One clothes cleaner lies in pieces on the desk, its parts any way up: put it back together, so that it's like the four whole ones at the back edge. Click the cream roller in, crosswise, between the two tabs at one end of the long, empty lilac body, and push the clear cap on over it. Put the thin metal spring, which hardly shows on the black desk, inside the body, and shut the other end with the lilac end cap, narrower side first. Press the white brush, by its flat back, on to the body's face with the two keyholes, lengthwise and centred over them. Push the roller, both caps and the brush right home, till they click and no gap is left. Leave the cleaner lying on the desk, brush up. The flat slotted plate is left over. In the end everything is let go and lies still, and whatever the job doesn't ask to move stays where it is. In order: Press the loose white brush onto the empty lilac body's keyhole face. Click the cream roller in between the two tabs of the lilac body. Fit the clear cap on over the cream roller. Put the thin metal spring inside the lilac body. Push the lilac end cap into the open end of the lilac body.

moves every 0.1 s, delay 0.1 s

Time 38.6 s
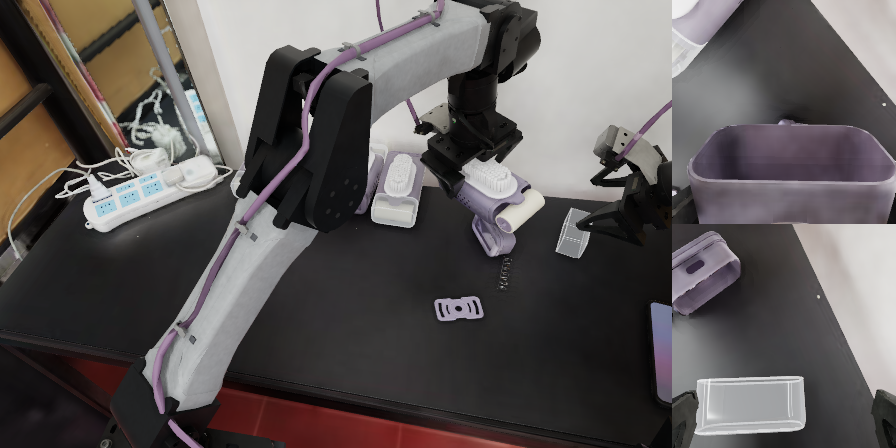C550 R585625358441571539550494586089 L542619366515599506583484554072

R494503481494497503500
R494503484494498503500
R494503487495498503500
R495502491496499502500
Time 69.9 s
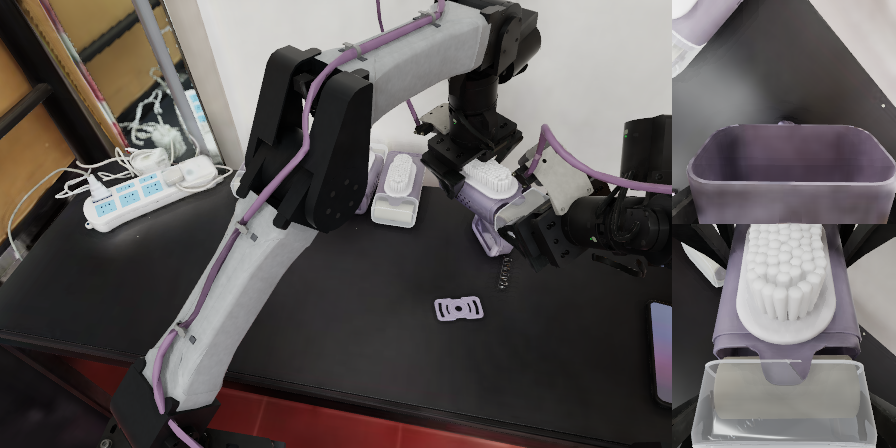C550 R555615344467566568583485554072 L542619366515599507582484554072

R500499502
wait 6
R498500502
R497500505
R496501507501500501490
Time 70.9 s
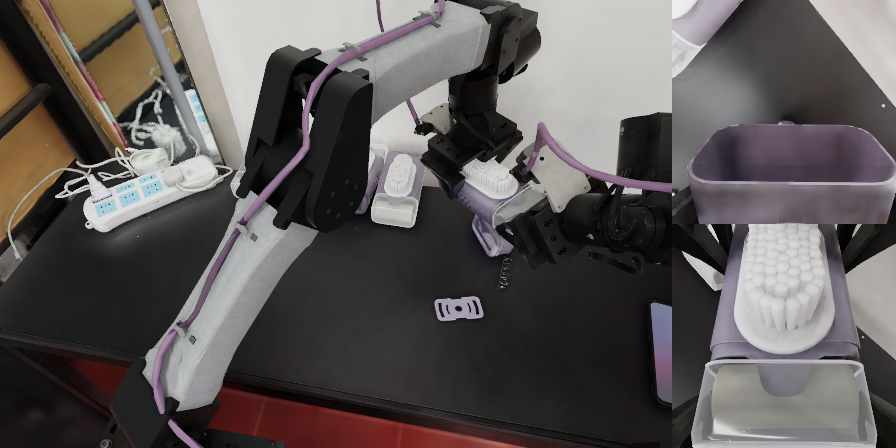C550 R554615345468565568583485554072 L542619366515599507582484554072

R496500508502500501490
R496500507
R495500508503499501490 L502500497
R495500509504499502490 L504500496
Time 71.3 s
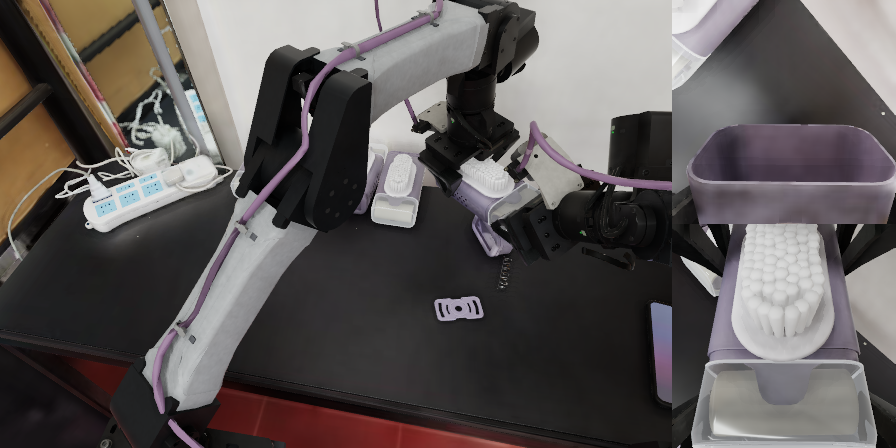C550 R553615347467565569583485554072 L541619368513599509582484555072

R496500507503499502490 L504500494498501498490
R496499504502499502490 L505500492497502498490
R496498502 L505499490497502498490
R496498502 L505499490497502498490
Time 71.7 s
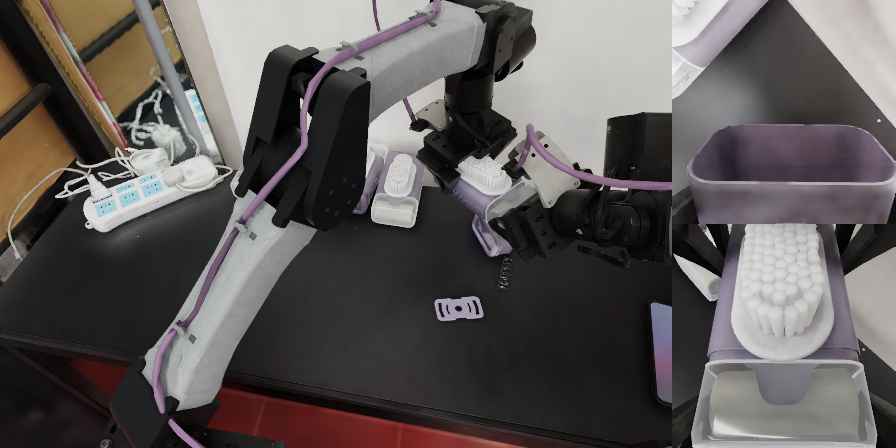C550 R553616349467564570583484554072 L540619369513599510582483555072

R496498502 L504499490497502498490
R496497502 L504498491497502498490
R497496503503499502490 L504497492497502498490
R497494503503499501490 L504495493498502498490
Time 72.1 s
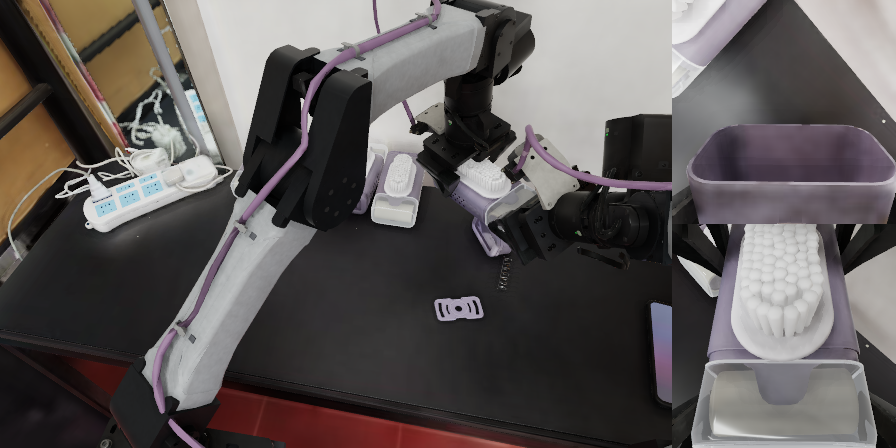C550 R553617348467565569583485554072 L540620369513599509582484555072

R497494503503499501490 L504495493498502498490
R497495503503499501490 L504495493498502498490
R497495503503499501490 L504495493498501498490
R497495503503499501490 L504495493498501498490
R497495503503499501490 L504495493498502498490
R497494503503499501490 L504495493498501498490
R497495503503499501490 L504495493498501498490
R499494501 L504495493498501498490
R501493498502500501490 L504495493498502498490
R503493496 L504495493498501498490
R504493495501501500490 L504495493498501498490
R504493494 L503495494
R504493494 L502495495
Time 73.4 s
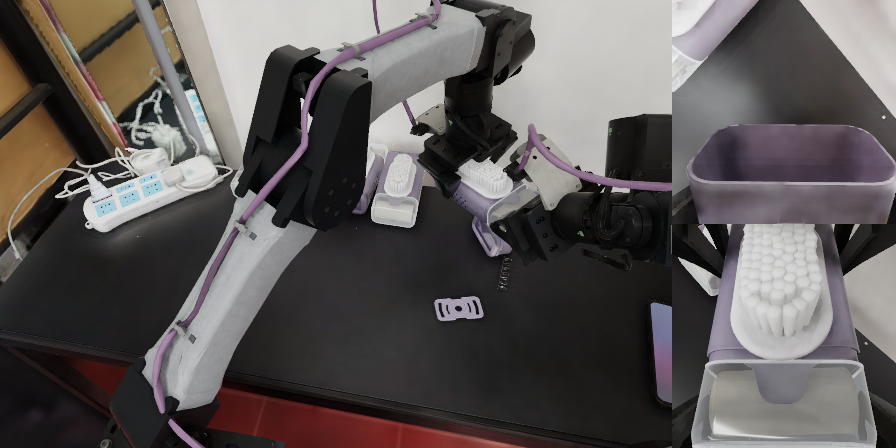C550 R553616347467565569583485553072 L541620368515599507582484555072

R502493496 L501496497
R500494497502499500490 L500496498
R499495498 L499498499
R499496498 L500499499
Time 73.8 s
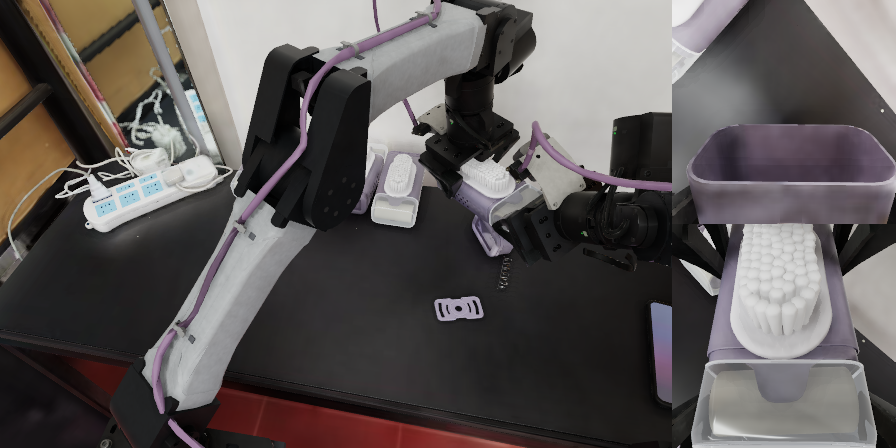C550 R554615347468565569583485553072 L541620367516599507582483555072

R499496498 L500499499
R499496498
R499496498
R499496498
R499496498
R499496498
R499496498
R499496498
R499496498
R499496498
R499496498
R497496501502498500490
R495496505503497500490
R495496505503497500490
R494496507504496500490
R492496509505496500490
R491496511505496501490
R491495512506496501490 L501499497
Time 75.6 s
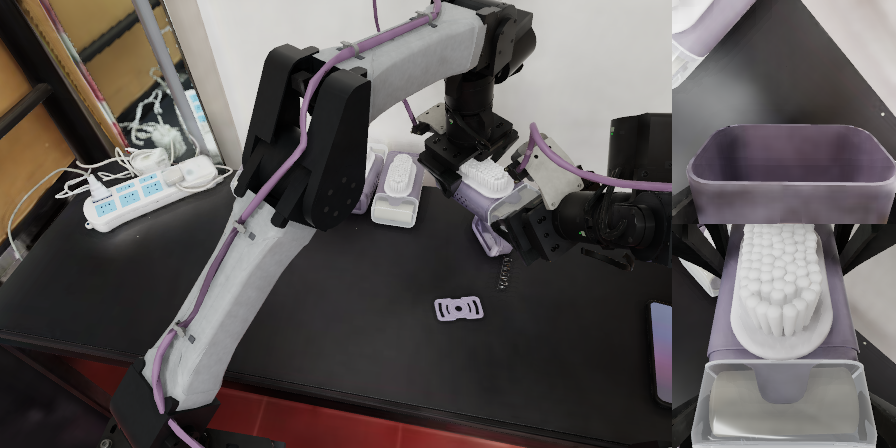C550 R553616347467565569583485554072 L541620368514599508582484555072

R490494513506496502490 L503499496
R491493512506496502490 L504498495498502498490
R493491511506497502490 L506496495498502498490
R495491509505498502490 L505496496498501498490
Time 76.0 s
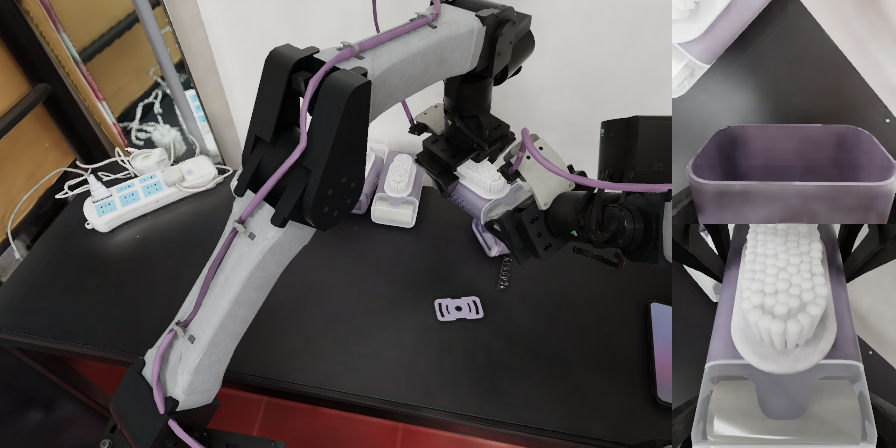C550 R552617349466564569582484555072 L540620368512599509582485555072

R496491508505498501490 L506496495498501498490
R496491508505498501490 L506496495498501497490
R496492508505498501490 L506497495498501497490
R496492508505498501490 L506497495498501498490
R496492508505498501490 L506497495498501498490
R496492508505498501490 L506497495498501497490
R496491508505498501490 L506497495498501497490
R496491508505498501490 L506497495498501498490
R496491508505498501490 L506497495498501497490
R496492507505498501490 L506497495498501497490
R496492507505498501490 L506497495498501497490
R500492504503499501490 L506497495498501498490
R504492500502500500490 L506497495498501498490
R505493497500501500490 L506497495498501497490
R507494494499502499490 L506497495498501497490
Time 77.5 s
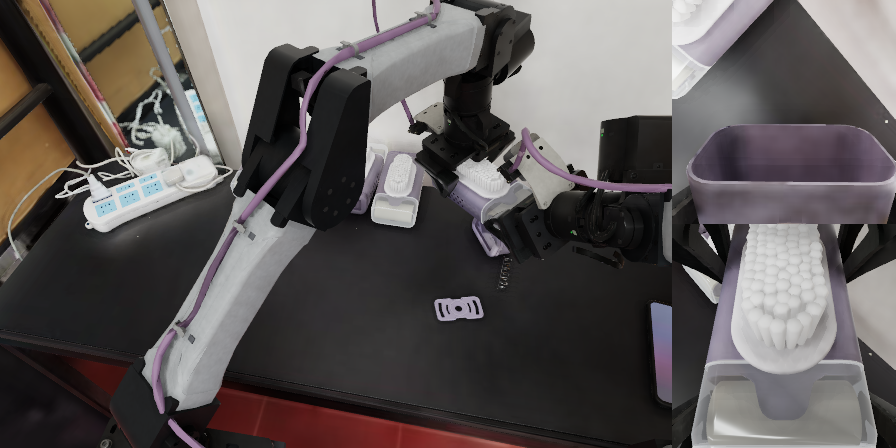C550 R552617349465563569582485555072 L540620368512599509582485555072

R506494495500502499518 L506497496498501497490
R506494497500501499518 L505497498
R505495499501501500516 L505497499
R505498497 L494499517506498501490
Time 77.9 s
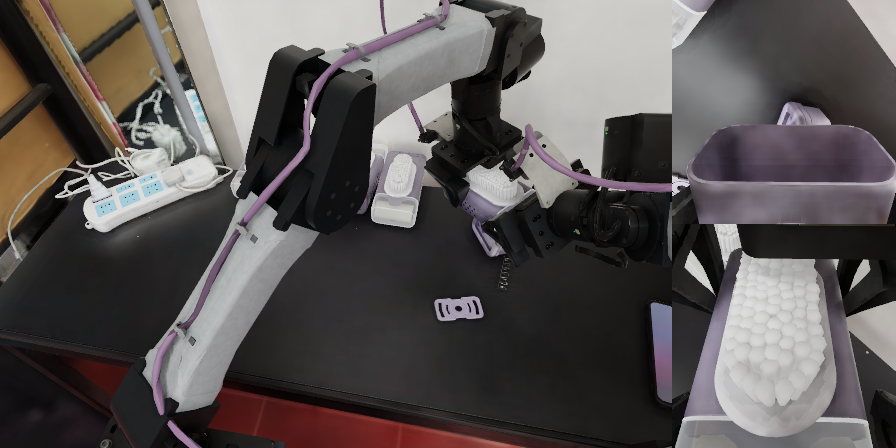C550 R552615349466563570582485555088 L545619360517599500584485552072

R505499497 L484500531508495503490
R505500496 L482500532509494504490
R513499483497501498500 L481499529511501502490
R519499470497501498500 L481500521512508500490
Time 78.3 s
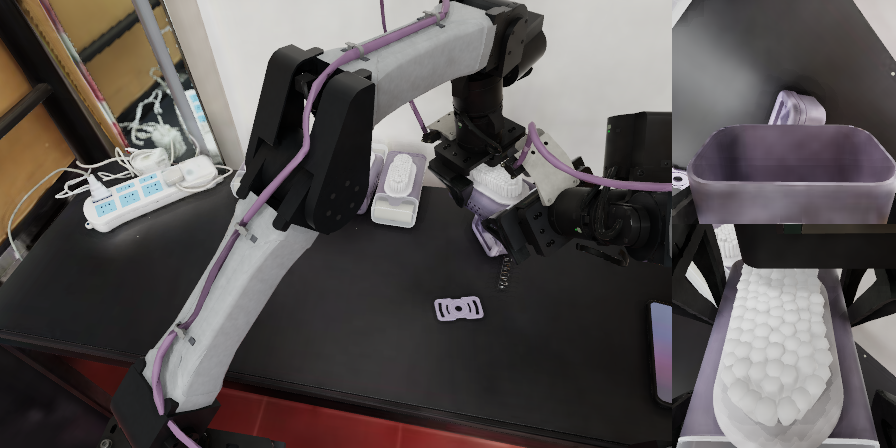C550 R552614349466562571583484554088 L544618362519598500583484553072

R518502466496500498500 L485500513511511499490
R513510471495505498500 L483500510512516500490
R511517477493510499500 L479505510513520501490
R510522480492515500500 L474509508514522502490
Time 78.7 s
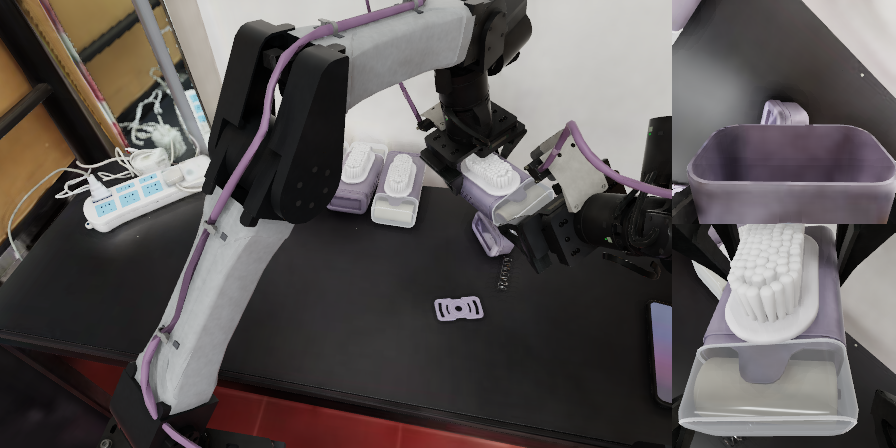C550 R555610342464560572583485554089 L542615365527596508585472544072

R512520483493519500500 L475507505514524501490
R515517488495523499500 L478505502516527501490
R520515491496526498500 L477506502517528502490
R522514494497528497500 L474510500517528504490
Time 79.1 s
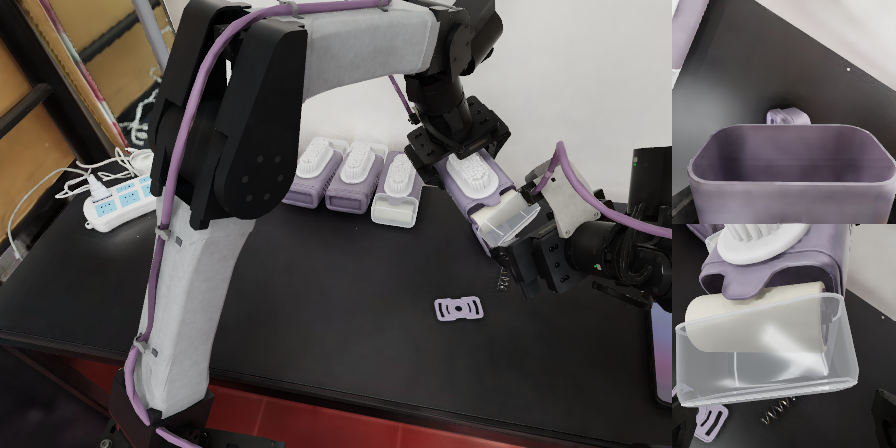C550 R552615335466563570587493549089 L539612366537592514588460524072

R523511497498529496500 L474513497517527506490
R512513494498525499460 L484509498518525502490
R506517490496523501460 L493500502520524497490
R505519489495523502469 L496495505522524495490
